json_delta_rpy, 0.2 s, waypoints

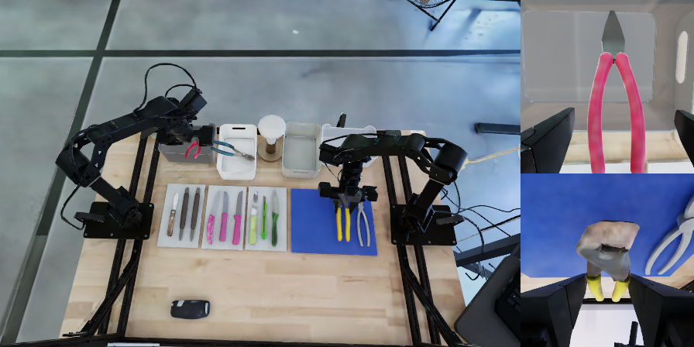R 36 -240 59, -64 5 -77, -7 -100 -1, 42. L 246 269 123, 21 -5 -98, -5 -100 4, 69. Camera -290 25 1024, 43 1 -90, 2 -100 0

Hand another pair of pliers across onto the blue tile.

{"right": {"position": {"x": -1.1, "y": -4.6, "z": -3.1}, "rotation": {"roll": 0.0, "pitch": 0.0, "yaw": 1.5}, "grip": 0.00}, "left": {"position": {"x": 0.9, "y": 1.6, "z": -6.1}, "rotation": {"roll": 0.5, "pitch": 0.5, "yaw": 1.0}, "grip": 0.87}}
